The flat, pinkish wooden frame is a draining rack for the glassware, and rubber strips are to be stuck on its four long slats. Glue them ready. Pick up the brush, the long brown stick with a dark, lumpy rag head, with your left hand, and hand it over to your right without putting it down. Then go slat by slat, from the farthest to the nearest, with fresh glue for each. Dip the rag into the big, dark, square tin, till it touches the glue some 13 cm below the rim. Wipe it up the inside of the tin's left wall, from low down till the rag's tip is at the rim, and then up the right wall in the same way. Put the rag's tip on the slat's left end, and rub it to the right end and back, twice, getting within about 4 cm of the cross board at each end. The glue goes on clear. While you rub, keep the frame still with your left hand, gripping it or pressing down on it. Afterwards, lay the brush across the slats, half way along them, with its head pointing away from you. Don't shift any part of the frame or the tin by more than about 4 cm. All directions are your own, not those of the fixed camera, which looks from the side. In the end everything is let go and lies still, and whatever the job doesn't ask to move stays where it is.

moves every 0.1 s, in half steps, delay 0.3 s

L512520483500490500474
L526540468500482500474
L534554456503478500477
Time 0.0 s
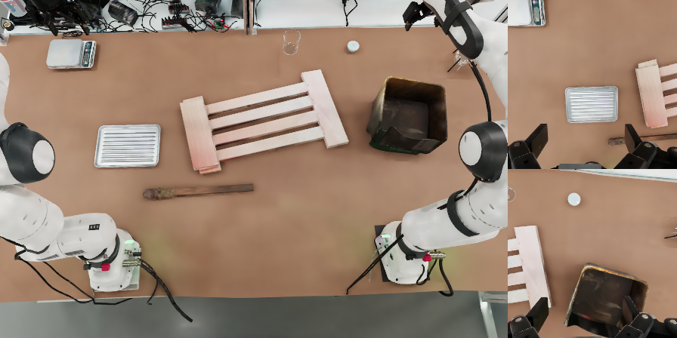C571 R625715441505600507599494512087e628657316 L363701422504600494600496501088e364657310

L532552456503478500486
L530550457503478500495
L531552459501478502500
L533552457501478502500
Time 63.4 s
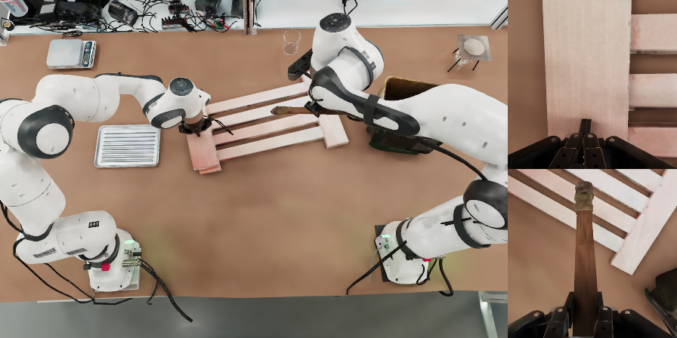C571 R545741381508599492570500571029e619654299 L438810394500600501596500527000e367672334

R434526515501486502490 L500518500
R431526515502486503490 L500518500
R429524516502486503490 L500518500
R434524515502486503490 L500518500
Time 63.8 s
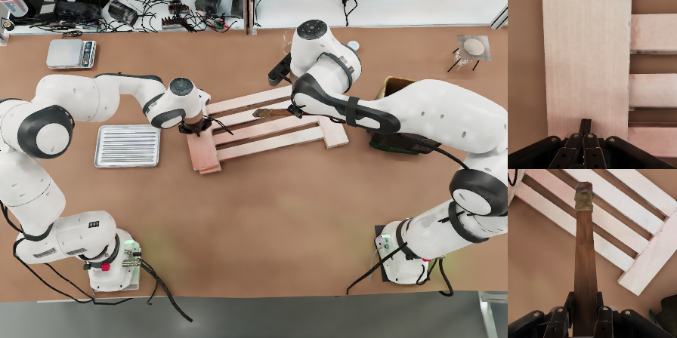C571 R532746383507600494562500578029e614656306 L438810394500600501596500527000e367672334

R432528517501486502490 L500518500
R435530517501486502490 L500518500
R435532514501488502490 L500518500
R450538513501490502490 L500518500
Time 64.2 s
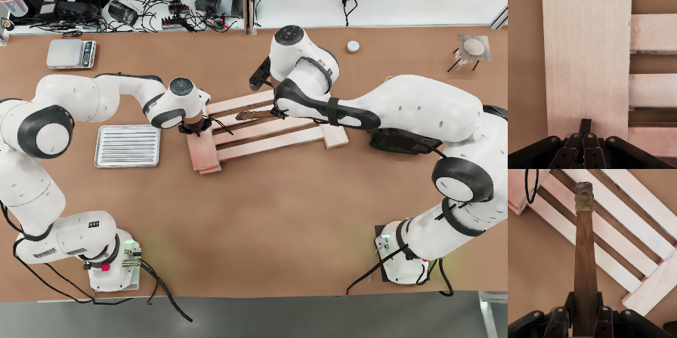C571 R518752385505600497554500584029e607660314 L438810394500600501596500527000e367672334

R466540511501492502490 L500518500
R476536508501494502490 L500518500
R479528506501494502490 L500518500
R482522503 L500518500
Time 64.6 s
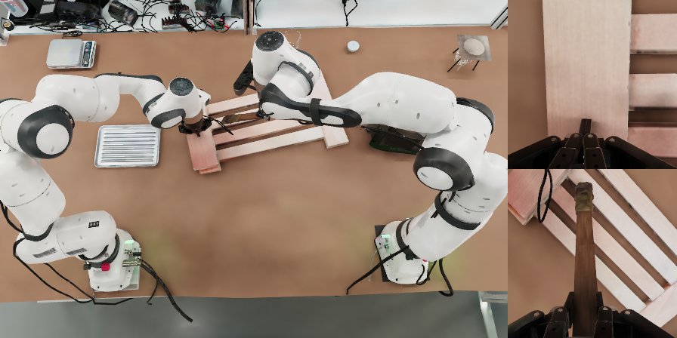C571 R507759388505600498547500588029e600665321 L438810394500600501596500527000e367672334

R485518504500496500490 L500518500
R488514504 L500518500
R490512503 L500518500
R492514503 L500518500
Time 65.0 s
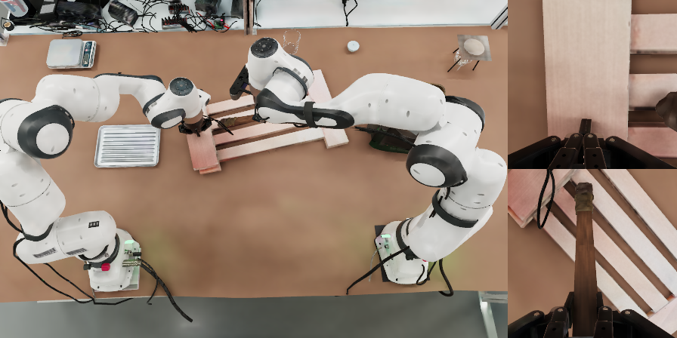C571 R504764388504600498544500590029e598667323 L438810394500600501596500527000e367672334

R492516503500498500490 L500518500
R492518503 L500518500
R494514502 L500518500
R494510502 L500518500
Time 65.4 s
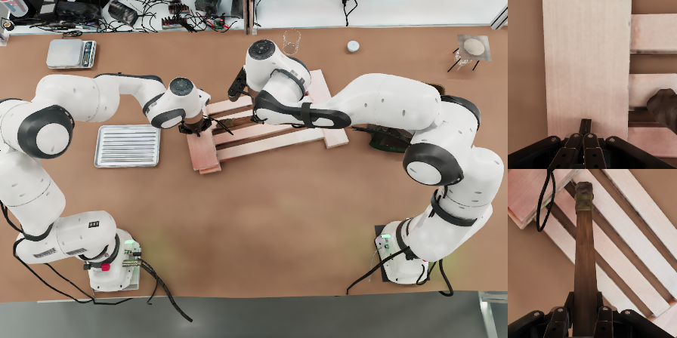C571 R503766388504600498543500590029e597668324 L438810394500600501596500527000e367672334

R497504502 L500518500
R497504502 L500518500
R497504502 L500518500
R497502502 L500518500
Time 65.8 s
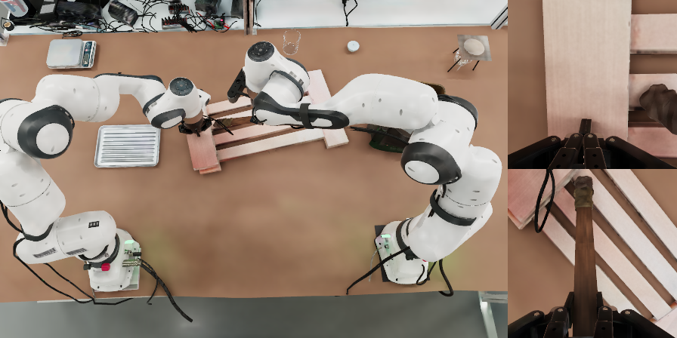C571 R502768389504600498542500591029e596669325 L438810394500600501596500527000e367672334

L500518500
L500518500
L500518500
L500518500
L500518500
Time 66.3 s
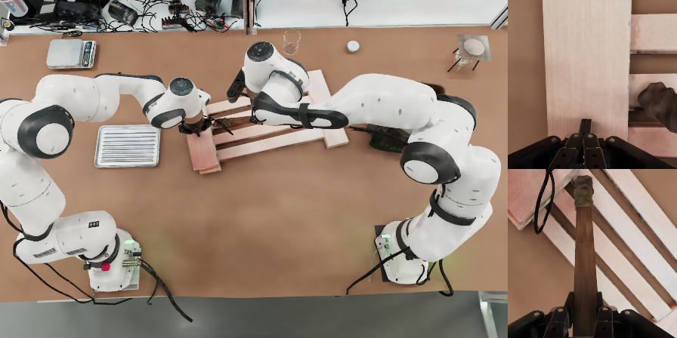C571 R502769389504600498542500591029e596669325 L438810394500600501596500527000e367672334

L500518500
L500518500
L500518500
R512498496499504498490 L500518500
R525496493498508497490 L500518500
R553498490498516497490 L500518500
R569498485500522500490 L500518500
R571500484501520502490 L500518500
R567502482500520503490 L500518500
R566502485498522501490 L500518500
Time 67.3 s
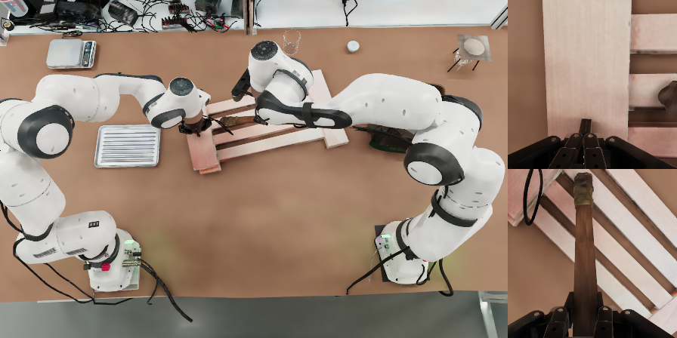C571 R508768388506600497550500587029e598667323 L438810394500600501596500527000e367672334

R566502490501520502490 L500518500
R567500489501522502490 L500518500
R569502485501524502490 L500518500
R568504491501524502490 L500518500
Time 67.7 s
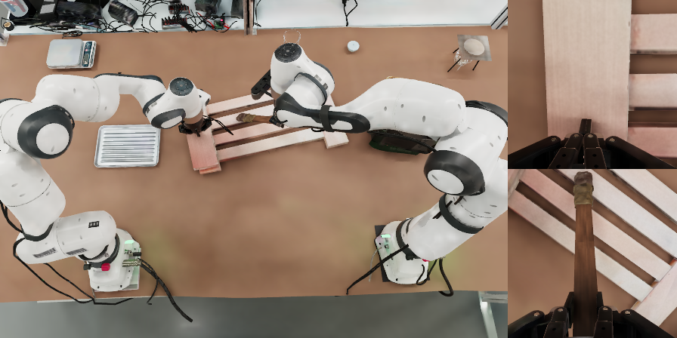C571 R522768386506600496563500578029e606661316 L438810394500600501596500527000e367672334

R567502492501524502490 L500518500
R566502490500526503490 L500518500
R564502494501524502490 L500518500
R563502497501524502490 L500518500
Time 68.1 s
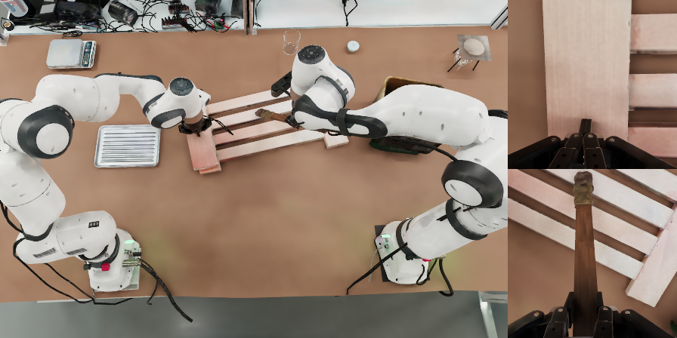C571 R536769384505600495576499566029e613657309 L438810394500600501596500527000e367672334

R565502496500526500490 L500518500
R557502499500522500490 L500518500
R560502502501524502490 L500518500
R560502502501528502490 L500518500
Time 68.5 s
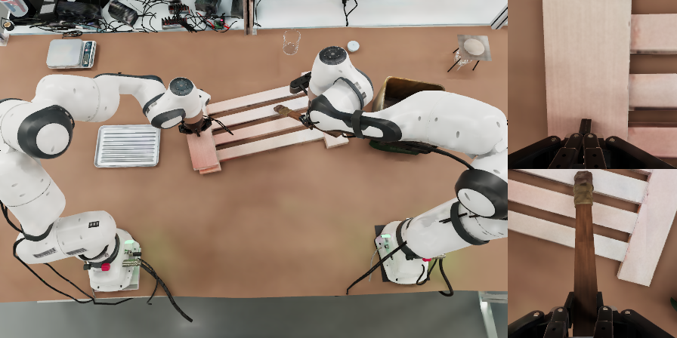C571 R549769383504600495586500550029e618655302 L438810394500600501596500527000e367672334

R558502504501522502490 L500518500
R540502502501516502490 L500518500
R522504499501512502490 L500518500
R496504495500498500490 L500518500
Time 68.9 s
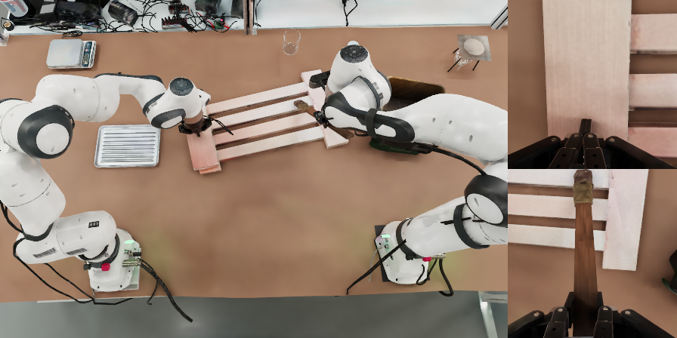C571 R562769385503600494594499533029e622653298 L438810394500600501596500527000e367672334

R466502488500482500490 L500518500
R432502484500472500490 L500518500
R430504491500470500490 L500518500
R446502498500476500490 L500518500
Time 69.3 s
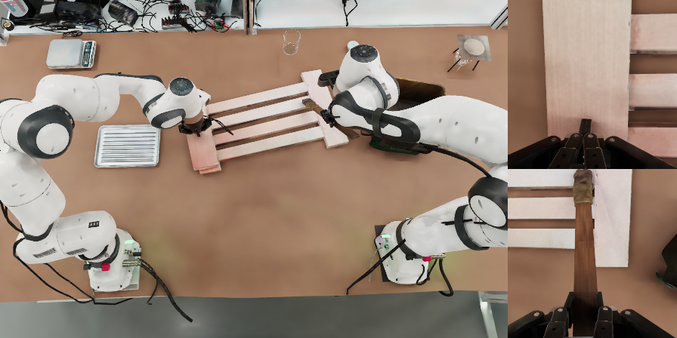C571 R564770384502600494595500531029e623653297 L438810394500600501596500527000e367672334

R444500500500476500490 L500518500
R439500499500472500490 L500518500
R439502499498474501490 L500518500
R440504503499476498490 L500518500
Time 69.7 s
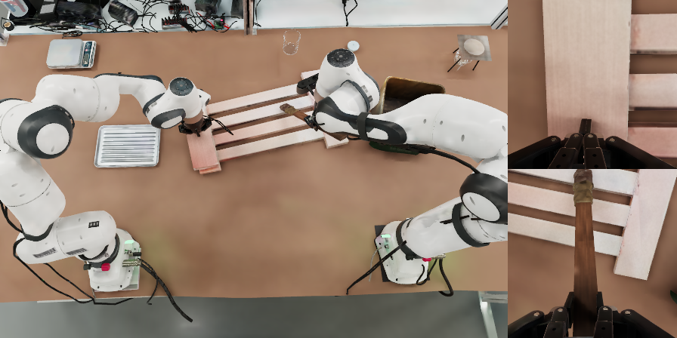C571 R551770382503600495587500549029e619654301 L438810394500600501596500527000e367672334

R438500507500474500490 L500518500
R431498505500474500490 L500518500
R432500507500474500490 L500518500
R437502513499474498490 L500518500
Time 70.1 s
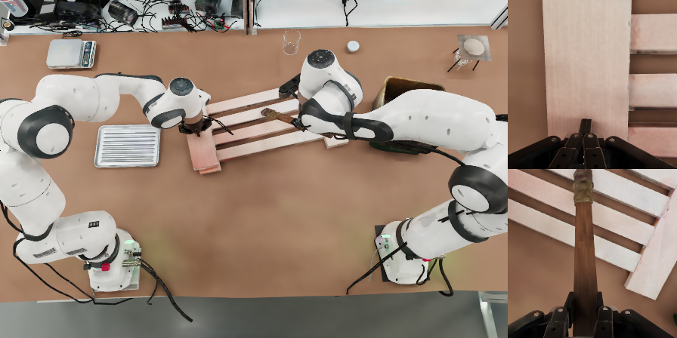C571 R538770382504600496576500565029e614656307 L438810394500600501596500527000e367672334

R428502512499474498490 L500518500
R430502513499476498490 L500518500
R437498513500480500490 L500518500
R450498510500484500490 L500518500
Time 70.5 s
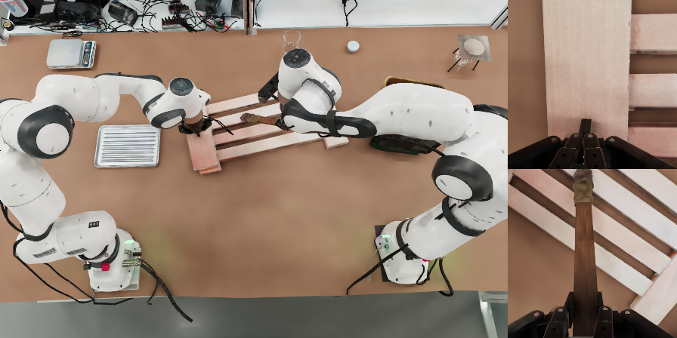C571 R524770384505600496562500579029e607660315 L438810394500600501596500527000e367672334

R462498509500486500490 L500518500
R475500504500490500490 L500518500
R478500504498492501490 L500518500
R481500505500492500490 L500518500
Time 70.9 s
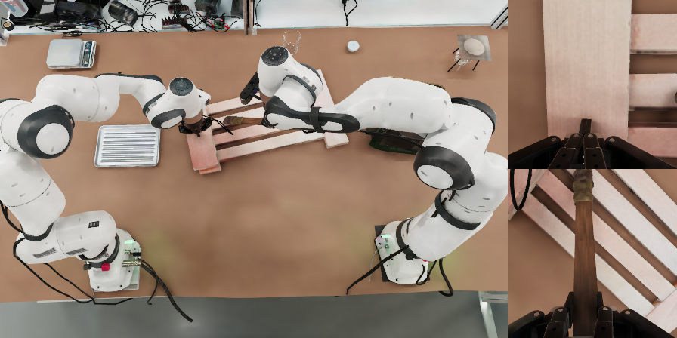C571 R511771386505600497550500586029e601665321 L438810394500600501596500527000e367672334

R481500505500494500490 L500518500
R484502502500494500490 L500518500
R486500501 L500518500
R485500504500494500490 L500518500
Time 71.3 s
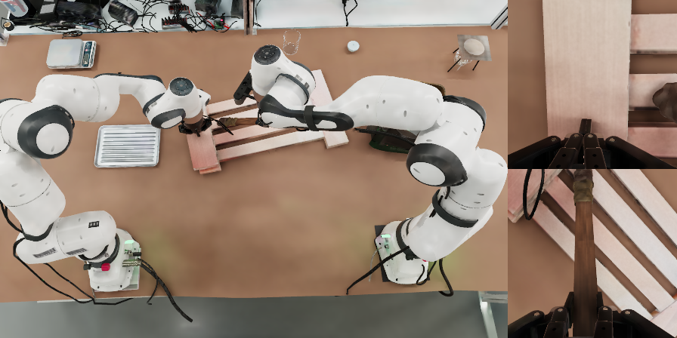C571 R507771387505600497545500589029e598667324 L438810394500600501596500527000e367672334

R484500502500494500490 L500518500
R488500501 L500518500
R496498501 L500518500
L500518500
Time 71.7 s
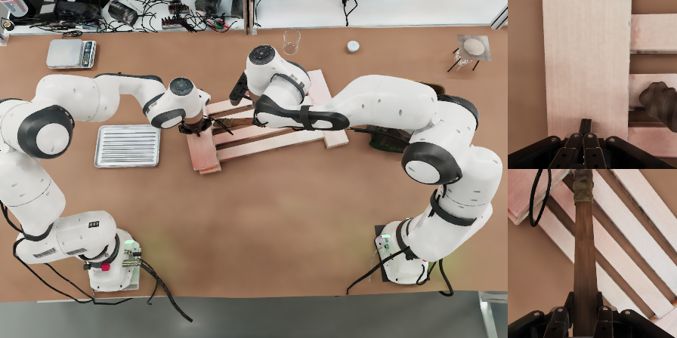C571 R504771388505600498542500591029e596669325 L438810394500600501596500527000e367672334

L500518500
L500518500
L500518500
L500518500
